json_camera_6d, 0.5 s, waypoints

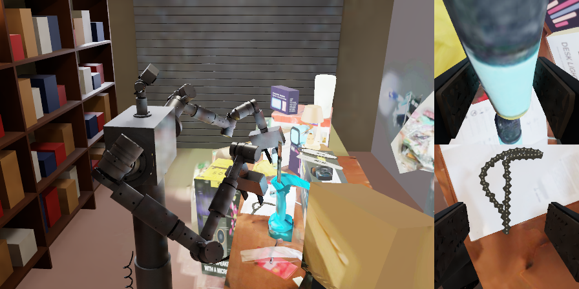R 145 216 1476, 28 67 69, 83 19 -52, 61. L 278 71 1767, 38 84 39, 87 -17 -46, 42. Base. Head 12 42. Camera 781, 0 -94 -34
{"right": {"position": [0.145, 0.216, 1.476], "rotation": [0.479, -0.718, 0.505, 0.831, 0.186, -0.525], "gripper": 0.061}, "left": {"position": [0.278, 0.071, 1.767], "rotation": [0.320, -0.517, 0.794, 0.869, -0.175, -0.464], "gripper": 0.042}, "base": [0.000, 0.000, 0.000], "head": [0.210, 0.734]}

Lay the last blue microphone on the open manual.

{"right": {"position": [0.145, 0.216, 1.475], "rotation": [0.478, -0.720, 0.503, 0.831, 0.186, -0.524], "gripper": 0.060}, "left": {"position": [0.258, 0.063, 1.740], "rotation": [0.333, -0.415, 0.847, 0.892, -0.151, -0.426], "gripper": 0.000}, "base": [0.000, 0.000, -0.001], "head": [0.209, 0.733]}
